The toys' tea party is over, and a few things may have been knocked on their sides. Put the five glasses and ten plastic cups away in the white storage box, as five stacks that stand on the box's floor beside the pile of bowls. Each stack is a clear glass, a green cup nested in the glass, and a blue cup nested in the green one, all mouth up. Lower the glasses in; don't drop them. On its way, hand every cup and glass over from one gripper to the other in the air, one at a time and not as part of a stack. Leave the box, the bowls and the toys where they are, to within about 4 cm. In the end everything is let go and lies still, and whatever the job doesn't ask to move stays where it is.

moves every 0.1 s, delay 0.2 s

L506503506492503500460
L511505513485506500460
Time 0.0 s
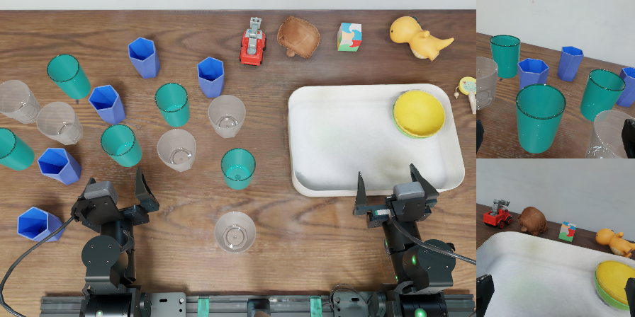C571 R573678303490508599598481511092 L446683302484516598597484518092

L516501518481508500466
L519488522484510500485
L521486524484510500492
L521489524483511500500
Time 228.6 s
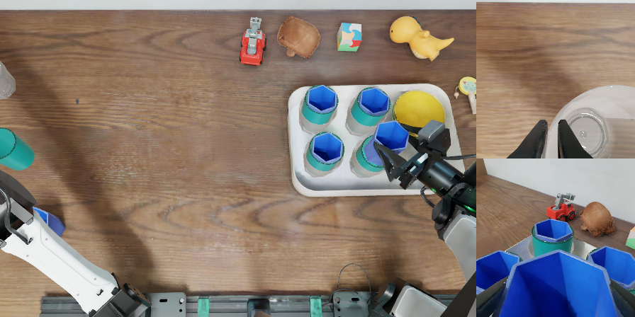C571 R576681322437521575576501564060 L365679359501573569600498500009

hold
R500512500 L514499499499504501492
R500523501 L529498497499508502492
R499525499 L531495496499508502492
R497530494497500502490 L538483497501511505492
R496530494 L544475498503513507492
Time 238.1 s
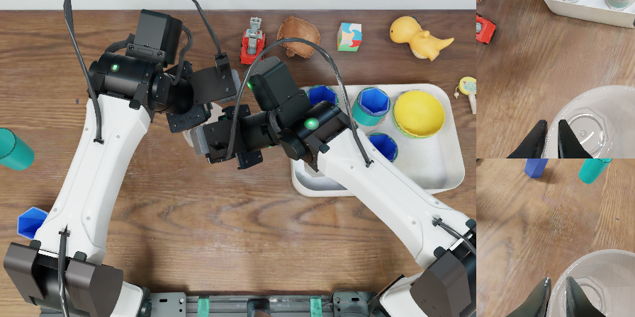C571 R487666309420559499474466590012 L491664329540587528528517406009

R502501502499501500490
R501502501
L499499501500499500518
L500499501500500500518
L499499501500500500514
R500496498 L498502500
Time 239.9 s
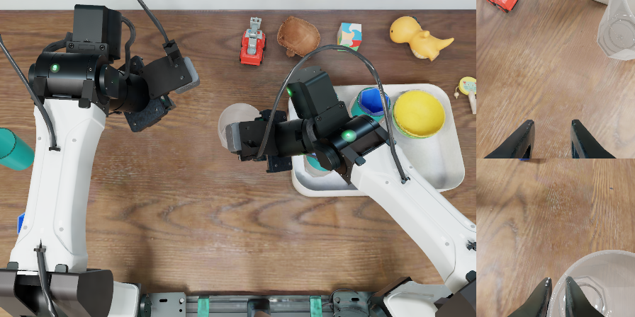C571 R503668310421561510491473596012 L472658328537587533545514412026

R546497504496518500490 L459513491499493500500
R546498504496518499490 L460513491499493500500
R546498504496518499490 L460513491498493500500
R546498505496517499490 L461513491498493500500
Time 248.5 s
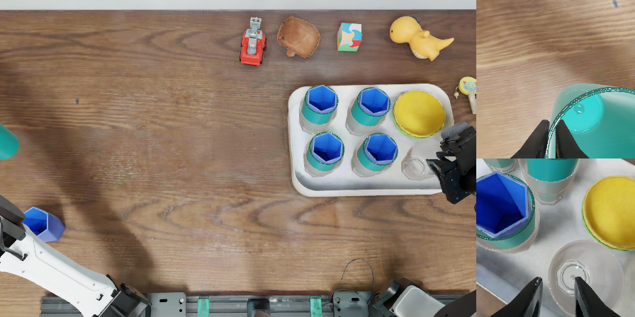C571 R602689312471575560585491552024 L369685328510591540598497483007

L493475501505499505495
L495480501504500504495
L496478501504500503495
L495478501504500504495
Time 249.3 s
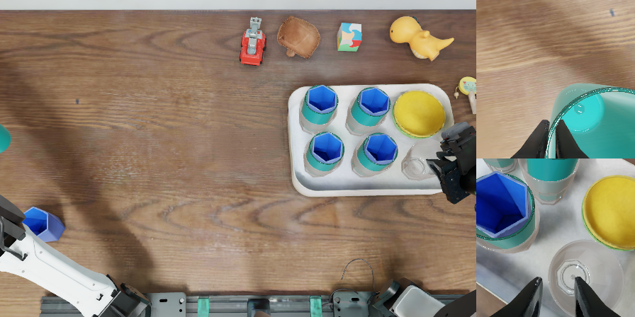C571 R602689312471575560585492551024 L369677328507591542598500483007

L496491501503500502495
L497491501503500502495
L497493501
L498495500
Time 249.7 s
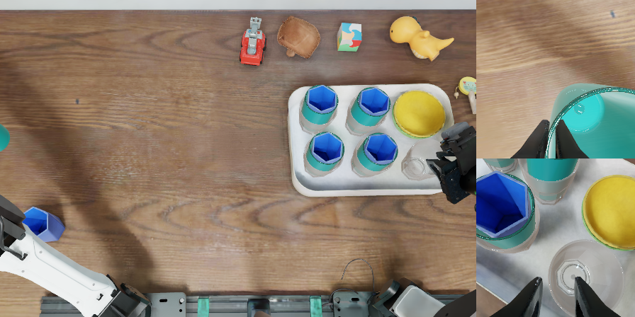C571 R602689312471575560585492551024 L368677328507590543598501483007

L497495499
L498496499
L498497499
L500497500
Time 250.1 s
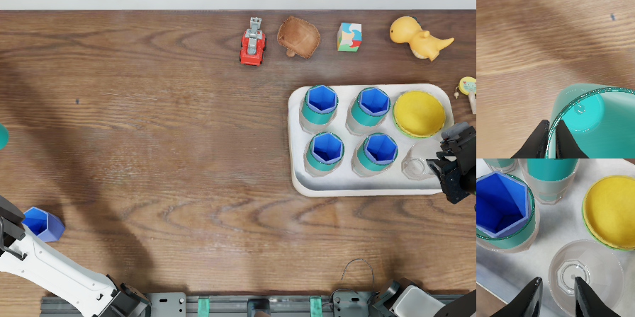C571 R602689312471575560585492551024 L368676329507590544598501483007

L500497500
L501498499
L501498500
L501498499
L501498499
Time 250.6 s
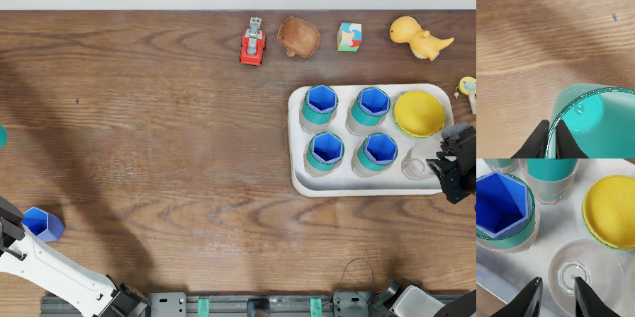C571 R602689312471575560585492551024 L368676329506590544599502483007

L501498499
L501498499
L501498499
L501498499
R487496500502499501500 L516497500500502499495
R473492501503497502500 L531495501500504499495
R461489500505496503500 L543493503500506498495
R464491499504497504500 L537493506500506499495
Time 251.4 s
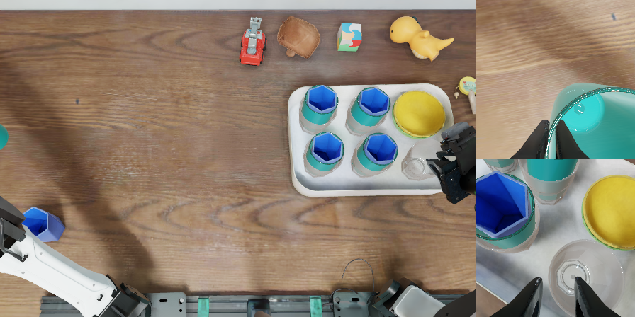C571 R601688312471575560585492552024 L369676328506590544599501483007

R464493497503498506500 L539496507500506498495
R460493498503498506500 L541501504499506497495
R454491497504497507500 L547502503499506496495
R465494497503498506500 L536499504500505497495
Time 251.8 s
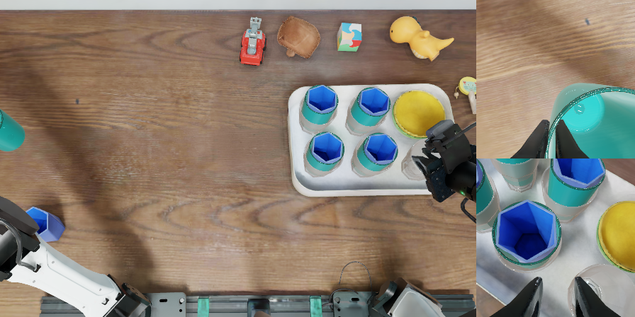C571 R591685313468571562583489555024 L380673328509589544597501477007

R467495496502499506500 L536498504500504497495
R463496496502499506500 L539500503499504497495
R457493495503498506500 L548501503499505496495
R469497495501500505500 L537500503499504497495
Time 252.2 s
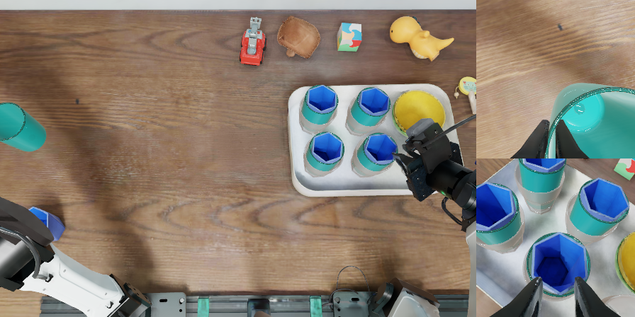C571 R580681313463567564580489558024 L392672328513589543596500471007

R471498495500501506500 L536499502499504496495
R467499496500500505500 L538501502499504496495
R460495495502499505500 L547502502498505495495
R472498495500501505500 L537501503499503496495
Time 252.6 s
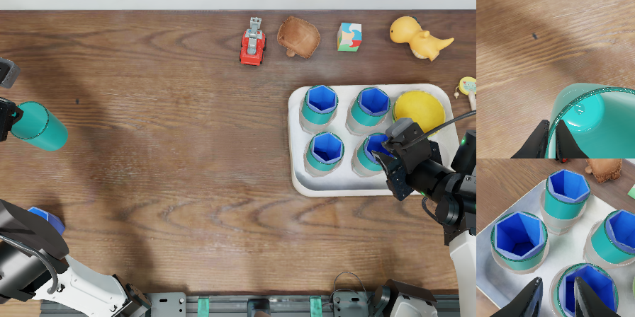C571 R569677313458562566578488561024 L403670328517589542594498465007

R474499495500502505540 L536500502499503496495
R471499497501501505540 L538502501498503496495
R463496496502499505540 L546503501498505496495
R475499496500501504529 L536502502498503497495
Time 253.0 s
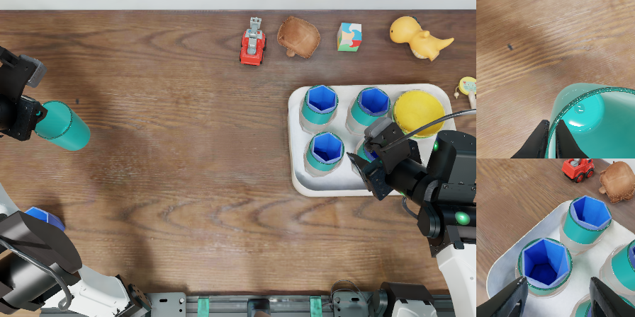C571 R560674313454559566576489564044 L414669328521588542592497460007

R475500496500502504518 L535501501498503496495
R471497497501502504500 L538502501498503496495
R464495496502500504500 L546503501498504496495
R477499497501502503500 L536503501498503496495
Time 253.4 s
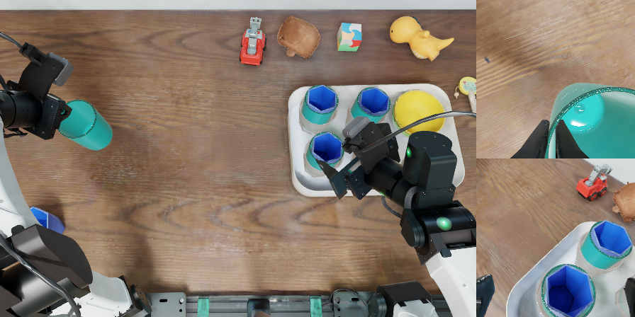C571 R547671313448554566573488567092 L427668328525588540589495454006

R478498499501503503500 L535502500498502496495
R473497499502502504500 L538503500497503496495
R465495499502500504500 L546503499497504496495
R476498499501502503500 L534503500497503497495
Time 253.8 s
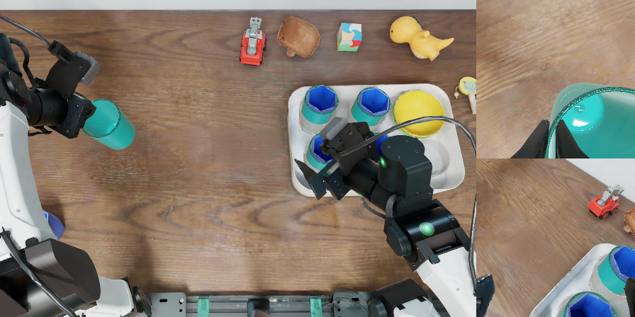C571 R537668312444549567571487569092 L439667329530587539586493449006

R476496501501502503500 L533503499497502497495
R471489502504501504500 L537503500497502497495
R464486501505500505500 L546502499497504496495
R475487501504501504500 L533503499497502497495
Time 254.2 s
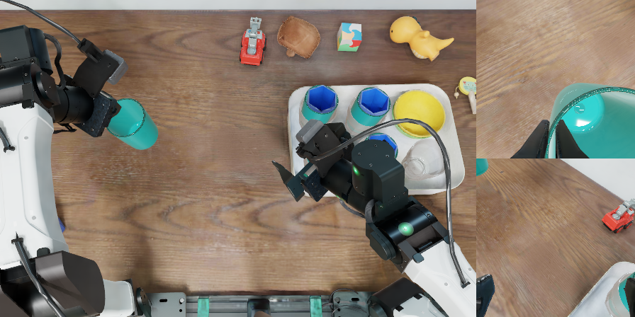C571 R526667312440547565569487572092 L450666329534587537582492444006

R475486501504502504500 L532504499496502497495
R470484502504501505500 L536504499496502497495
R464482501505500506500 L543504499497504497495
R474486501503501505500 L533504499497502498495
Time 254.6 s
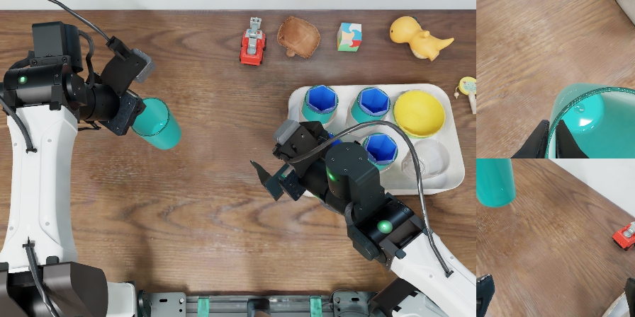C571 R518666311438543565567486573092 L460665329537586535580490440006

R479488500503501504500 L527504499496501499495
R480487501503501504500 L524504499497500499495
R479487500503500504500 L523503500497501499495
R482489499503501504500 L520503501
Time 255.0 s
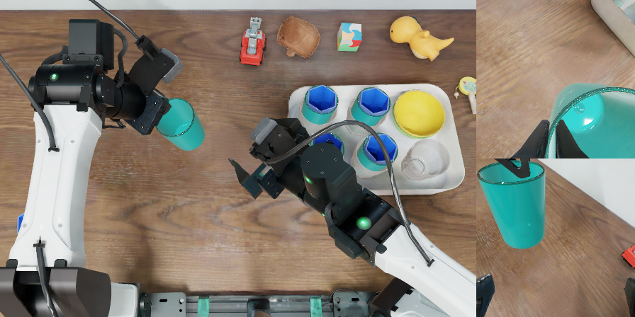C571 R507662312435539565565485574092 L473664328542585532575487436006

R485489499503501504500 L516503501
R488490499502501504500 L514503503498500500495
R489490499502501504500 L512503504
R489490499502501504500 L512502505
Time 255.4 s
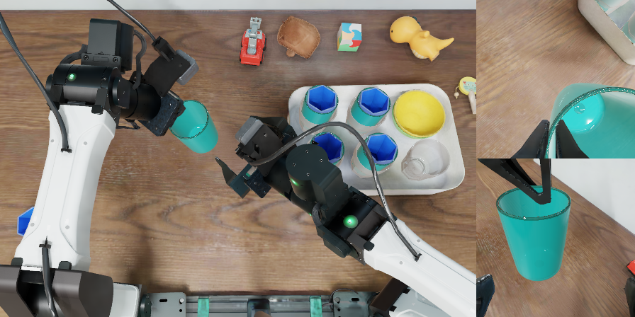C571 R502661312433536565564484575092 L479664327544585530574485434006

R489490499502501504500 L512502505
R489490499502501504500 L512502505499500501495
R491491498501501503500 L509503506
R494492498501501503500 L506503506
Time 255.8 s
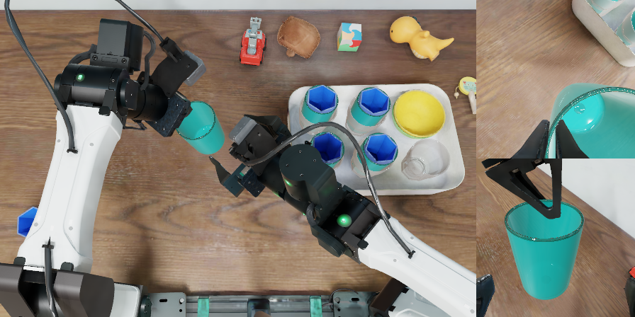C571 R499660312432535565564484575092 L482664327545585529573484433006

R496493498501501503500 L504503507
R497494498500501503500 L503503507
R497494498500501503500 L503503507
R496494498500501503500 L503503506
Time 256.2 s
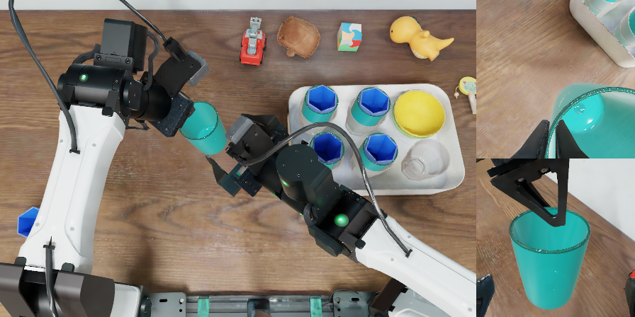C571 R498659312432534565564483575092 L483664327545585529573484433006

R497494499 L503505505
R498495500 L502506504
R500497500 L501504503
hold
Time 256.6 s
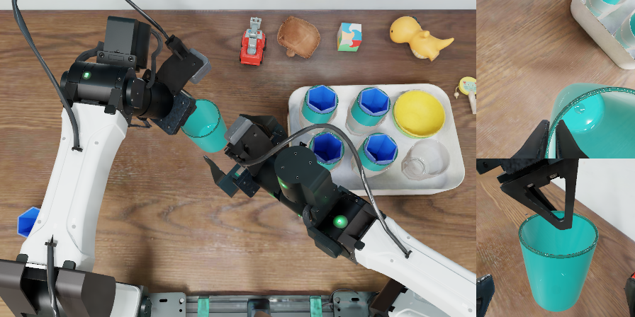C571 R498658312432533565565485575092 L484664328544585529573485433006

hold
hold
hold
hold
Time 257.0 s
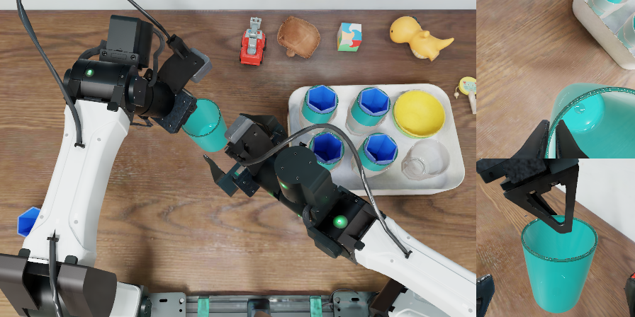C571 R498658312432532566565485574092 L484664328543585528574485434006

R492503509501500502500
R484506519501500504500
R480514523
R480518523
R480514522
R480510522
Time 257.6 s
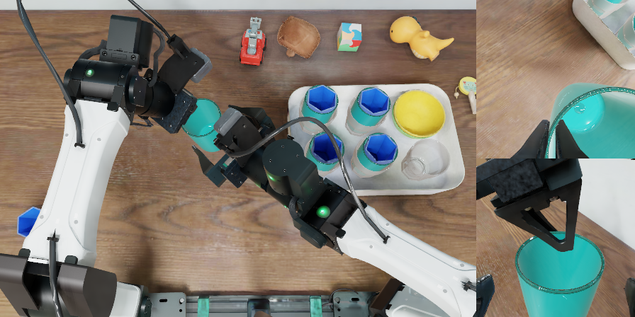C571 R493659316431528567566486574092 L484664328543585528574485434006

R488508515
R496506509
R501503505
R501502504
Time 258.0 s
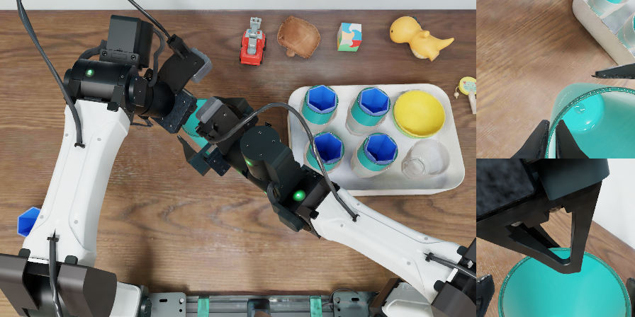C571 R486662322431529567566486574092 L484664328543585528573485434006

R502503504
R502504504
R502503504499499500469
R501503502499500500469
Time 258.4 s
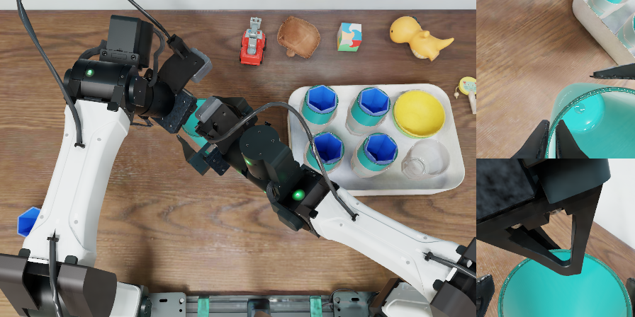C571 R485662322431529566566486574092 L484664328543585528573485434006

R500501501500500501485
R500501500500500501489
R500501500500500500489
R501501500500500500489
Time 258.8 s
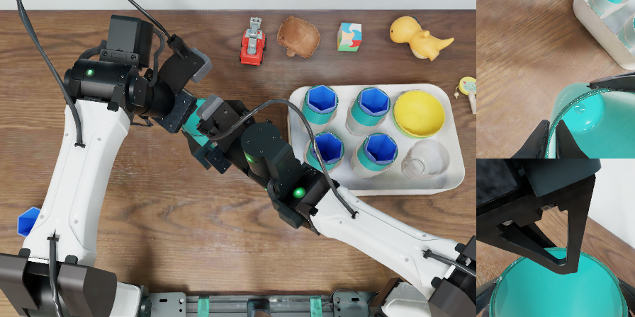C571 R486663323431529566565487574072 L484664329543586529574485434006

L500500499500500499517
L500500499500500499517
L499500499500500499513
R501502499 L497501499
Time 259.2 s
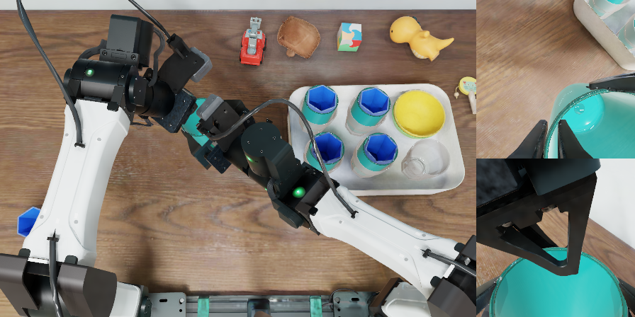C571 R486662323431529566565487574072 L484664329543585529574485434015

R516502499500502500490 L491494496
R531502499500503501490 L484486493500498501500
R544501498500505501490 L480479491
R535491497501504502490 L482480495502498501500
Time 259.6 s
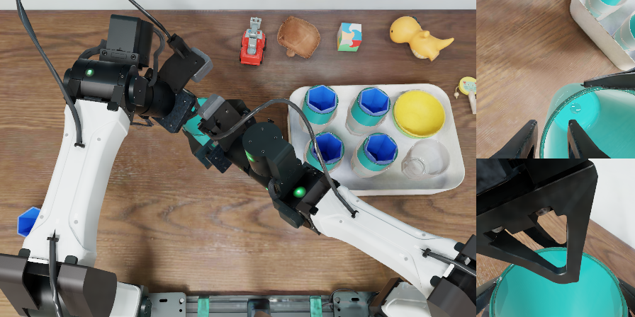C571 R488664324431529566566487574072 L484664328545585528573483434022

R533486495502503503490 L477487491503496502500
R537491494502503503490 L472494486502495502500
R544497493501504502490 L466497481501493503500
R533496493501502502490 L472501481500495503500
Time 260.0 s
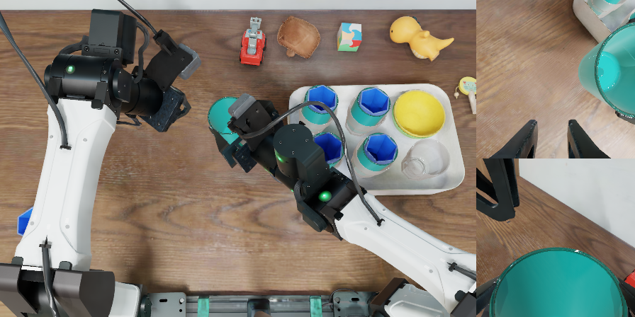C571 R500664325435529570571488570072 L479659327544585529575483436022

R532495493501502502490 L472508480499494503500
R536497493500502502490 L467514477498493503500
R543499493500503502490 L461516475498491503500
R531499493 L470511481500494503500
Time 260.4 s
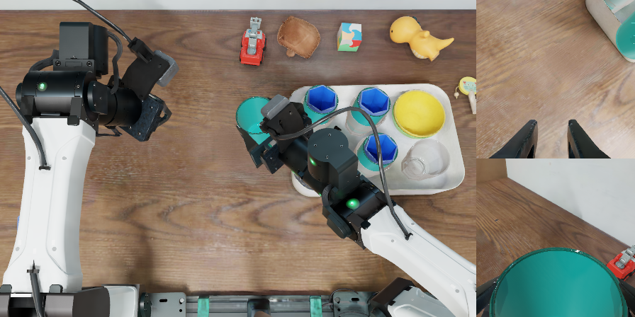C571 R512663324438527574575490566072 L471659322541586532580484441022

R529500492500501501490 L471511481500494503500
R533502492500501501490 L469513480500493504500
R541502492500503501490 L463515476499492504500
R530500492 L471512481499494504500
